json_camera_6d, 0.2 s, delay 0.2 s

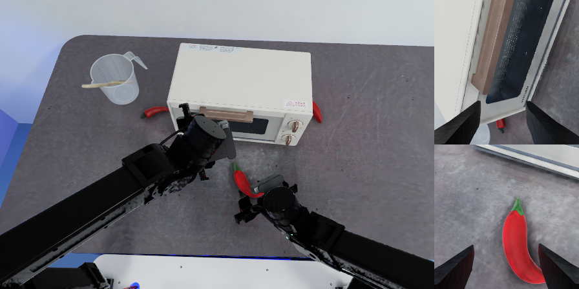R 87 116 718, -42 -31 85, 88 -36 30, 58. L -38 -30 645, 13 -38 92, 20 91 35, 43. Camera 774, -1 -43 -90
{"right": {"position": [0.087, 0.116, 0.718], "rotation": [-0.212, -0.881, -0.424, 0.882, -0.359, 0.305], "gripper": 0.058}, "left": {"position": [-0.038, -0.030, 0.645], "rotation": [0.972, -0.135, -0.195, 0.198, 0.915, 0.353], "gripper": 0.043}}

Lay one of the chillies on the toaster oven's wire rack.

{"right": {"position": [0.086, 0.115, 0.718], "rotation": [-0.211, -0.881, -0.424, 0.882, -0.359, 0.305], "gripper": 0.057}, "left": {"position": [-0.005, -0.056, 0.662], "rotation": [0.992, 0.115, -0.052, -0.092, 0.943, 0.320], "gripper": 0.037}}
